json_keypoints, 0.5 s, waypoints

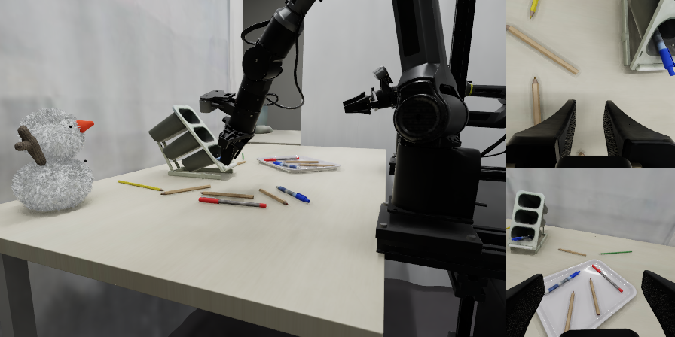R 178 -275 197, 97 13 -22, 16 -98 15, 100. L 380 139 82, 46 -23 -86, 2 -96 26, 30. Camera 43 771 181, 40 -90 -18, -91 -40 0
{"right": {"points": [62.2, -289.7, 223.5, 168.7, -216.1, 188.4, 188.0, -333.0, 206.1]}, "left": {"points": [325.0, 165.9, 185.0, 380.9, 114.7, 88.6, 380.0, 162.6, 75.5]}}

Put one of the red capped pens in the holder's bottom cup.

{"right": {"points": [62.2, -289.7, 223.5, 168.8, -216.1, 188.5, 188.0, -333.0, 206.3]}, "left": {"points": [180.4, 225.1, 138.2, 274.7, 211.2, 61.1, 268.9, 261.1, 61.4]}}
